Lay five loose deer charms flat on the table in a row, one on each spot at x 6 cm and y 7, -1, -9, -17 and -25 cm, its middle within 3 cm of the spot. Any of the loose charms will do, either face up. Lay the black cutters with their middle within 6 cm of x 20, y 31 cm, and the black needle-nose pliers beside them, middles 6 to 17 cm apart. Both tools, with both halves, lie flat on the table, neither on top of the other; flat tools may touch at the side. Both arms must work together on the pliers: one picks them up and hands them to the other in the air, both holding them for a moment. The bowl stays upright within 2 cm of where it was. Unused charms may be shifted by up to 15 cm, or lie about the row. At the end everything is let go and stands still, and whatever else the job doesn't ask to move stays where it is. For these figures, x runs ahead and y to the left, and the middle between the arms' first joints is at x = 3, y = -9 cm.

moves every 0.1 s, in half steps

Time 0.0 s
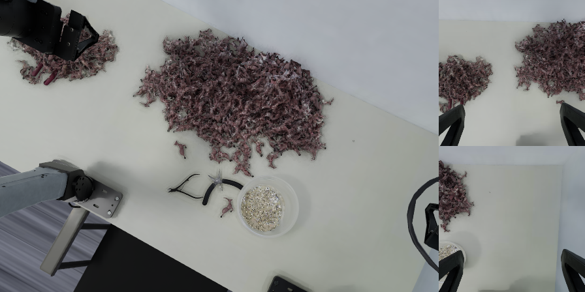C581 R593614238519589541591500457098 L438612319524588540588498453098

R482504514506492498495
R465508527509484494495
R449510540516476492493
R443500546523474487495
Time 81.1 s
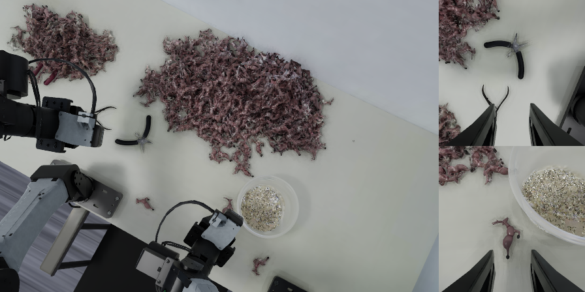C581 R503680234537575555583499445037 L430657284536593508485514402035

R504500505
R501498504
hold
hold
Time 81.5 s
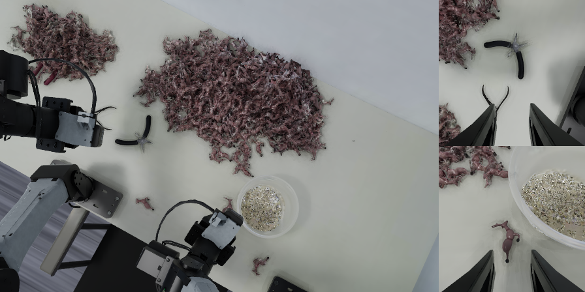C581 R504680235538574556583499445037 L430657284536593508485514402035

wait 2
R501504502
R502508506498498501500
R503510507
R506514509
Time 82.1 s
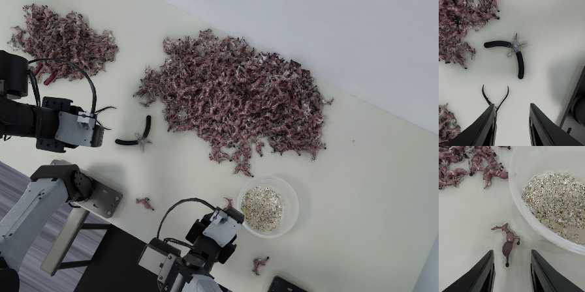C581 R504681236537574555584499445037 L430657284536593508485514402035

R504514509
R503514507500496500500
R500510504
R498506501
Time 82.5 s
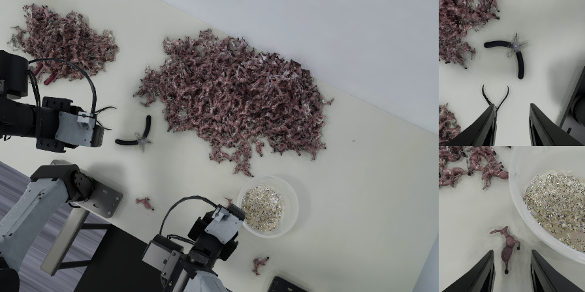C581 R505682237537574556584499446037 L430657284536593508485514402035

R496504501
hold
hold
hold
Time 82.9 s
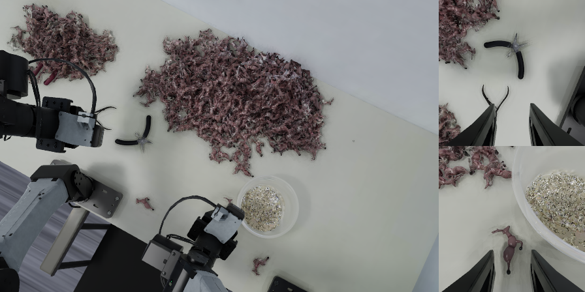C581 R505683237536574556584499446037 L430657284536593508485514402035

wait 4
R501502502
R500506504
R500510506
R503512507
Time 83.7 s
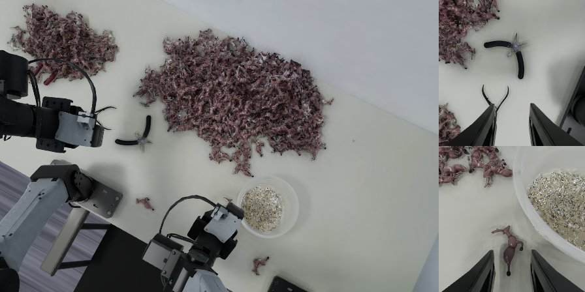C581 R505684237537574556585499447037 L430657284536593508485514402035

R505514507
R505512507
R502510506
R500506506
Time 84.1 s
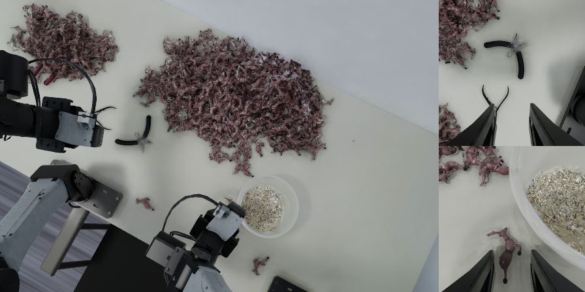C581 R506686238537574556585498447037 L430657284536593508485514402035

R500502504
hold
hold
R501500502500502500495
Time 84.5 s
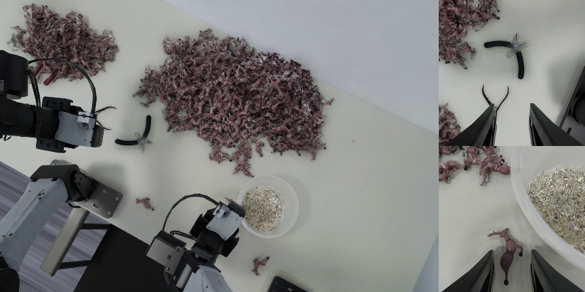C581 R506686238536574556585499447036 L430657284536593508485514402035

R501500502500502500495
R501500502500500500490
R498498501501500502490
R498498501501500502490
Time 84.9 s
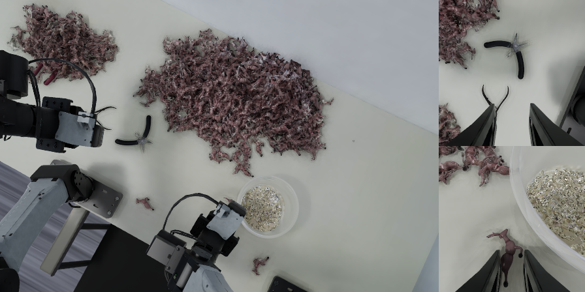C581 R506686238537574556584498447023 L430657284536593508485514402035

R498498501501500502490
R498498501501500502490
R498498501500500500490
R498498501500500500495
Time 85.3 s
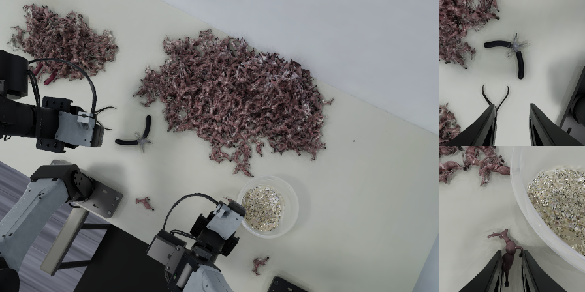C581 R506686238537574556584499447021 L430657284536593508485514402035

R498498501500500500495
R496486500500500500495
R491474499500500500505
R484456498
R479440495
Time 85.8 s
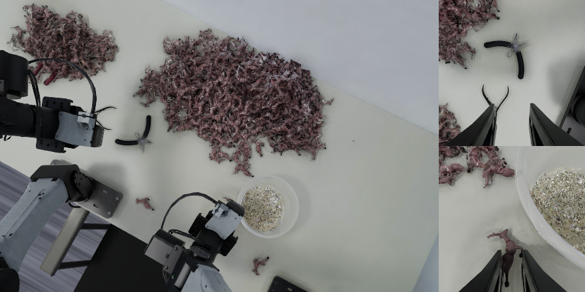C581 R505684239537574556584499447021 L430657284536593508485514402035

R481436495
R487436490
R495450487
R499460487
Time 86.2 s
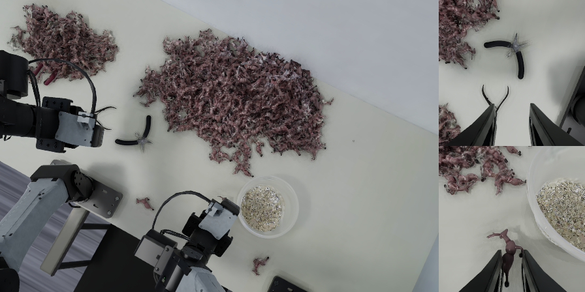C581 R502679239537574556585498447021 L430657284536593508485514402035

R502470488
R498472490
R496474491
R494474491
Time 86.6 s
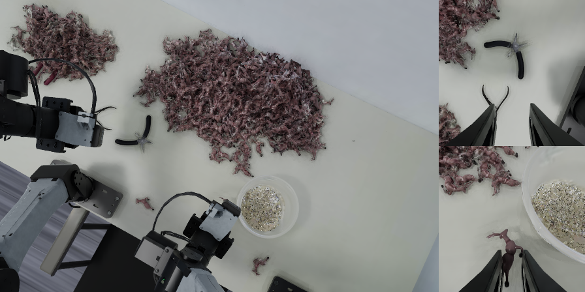C581 R503678238538574556584497447021 L430657284536593508485514402035

R495478493
R497486497
R501494497
hold
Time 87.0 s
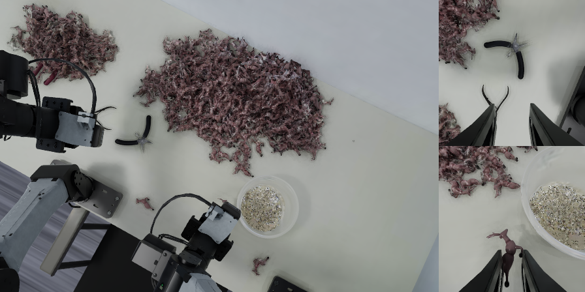C581 R502675238537574556584498446021 L430657284536593508485514402035

hold
hold
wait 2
R499498481499494503500
R498494462499488503500
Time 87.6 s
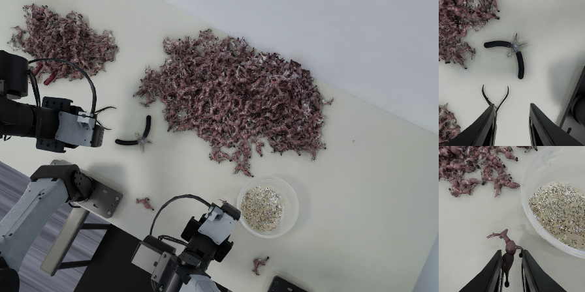C581 R502675237536574557585499448021 L430657284536593508485514402035

R504496438496484501500
R517506424493482498500
R528520418490486496500
R533528416488488496500
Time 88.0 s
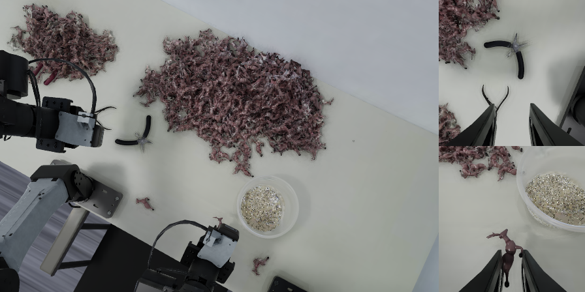C581 R501673226527575561591502458021 L430657284536593508485514402035

R535536420488494496500
R536540428490500496500
R532536446492504497500
R532542461492506497500
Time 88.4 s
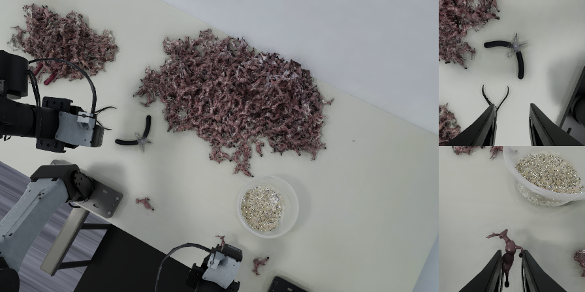C581 R502676217524576561593502462021 L430657284536593508485514402035

R535544473493508494500
R532546477493506494500
R526544479494504496500
R520546486492504497500
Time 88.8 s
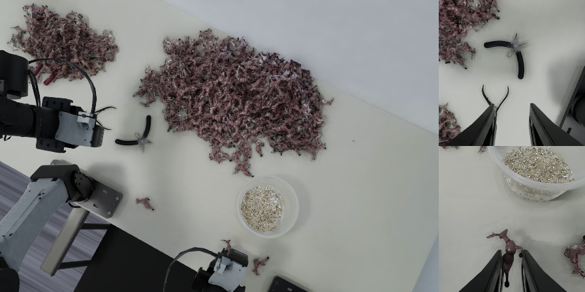C581 R506678214526575561592500461021 L430657284536593508485514402035

R517546493492504497500
R513546499493504498500
R513548501492504497500
R513548501494502496500
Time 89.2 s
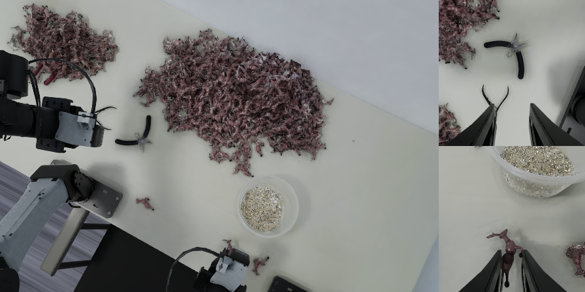C581 R506680214525576561592502461021 L430657284536593508485514402035

R513542501493502494500
R513538499493502494500
R513532499493502494500
R514532499493502494500
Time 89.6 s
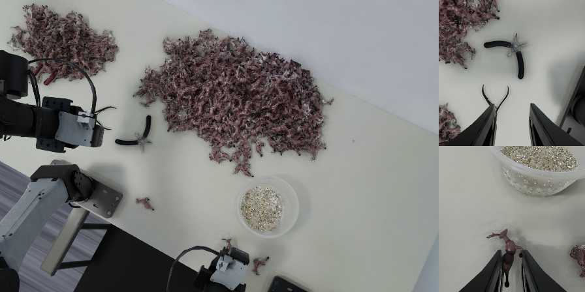C581 R506681214524576561592502460021 L430657284536593508485514402035

R514532499493502494500
R514532499493502492500
R512526497493500494500
R506516498495500498500
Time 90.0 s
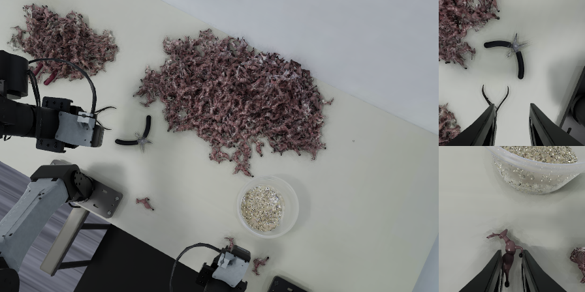C581 R508685214527576559591499459021 L430657284536593508485514402035

R501506497
hold
hold
hold
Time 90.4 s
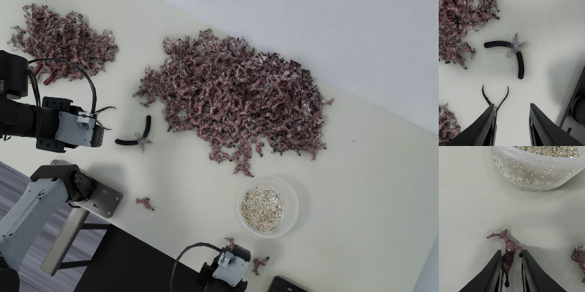C581 R507685214527577558591499460021 L430657284536593508485514402035

hold
R503500501499500498514
R503500501499500498514
R502500499499500498509
